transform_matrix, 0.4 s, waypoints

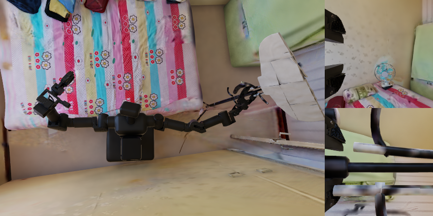R 249 -989 690, 77 -61 18, -62 -78 5, 45. L 316 384 810, 78 -60 -16, -8 15 -98, 39. Camera -25 8 2223, 8 -15 -98, -2 -99 15
right matrix: -0.109 -0.624 0.773 0.249 0.152 -0.779 -0.608 -0.989 0.982 0.051 0.180 0.690; gripper: 0.045
left matrix: -0.616 -0.085 0.783 0.316 -0.785 0.152 -0.601 0.384 -0.068 -0.985 -0.160 0.810; gripper: 0.039

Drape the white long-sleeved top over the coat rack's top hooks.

right matrix: -0.109 -0.623 0.775 0.248 0.142 -0.781 -0.608 -0.999 0.984 0.043 0.174 0.685; gripper: 0.000
left matrix: -0.616 -0.085 0.783 0.316 -0.784 0.154 -0.601 0.384 -0.070 -0.984 -0.162 0.810; gripper: 0.040
